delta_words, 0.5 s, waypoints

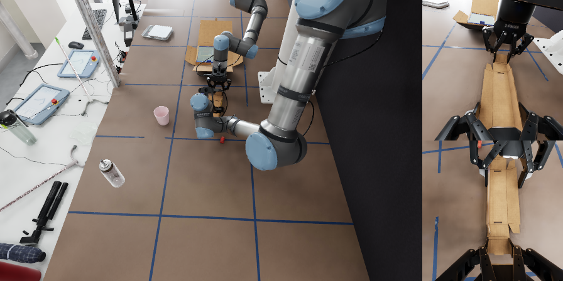R 38 1004 1038, -2 98 -17, -99 0 13, 48. L 2 1005 895, 19 81 55, 98 -14 -14, 88. Camera 1020, 0 82 57, 100 1 0

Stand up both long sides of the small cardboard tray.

R right 0 tipaway 0 close 40 L right 10 up 7 near 1 tipaway 1 tipleft 3 close 1
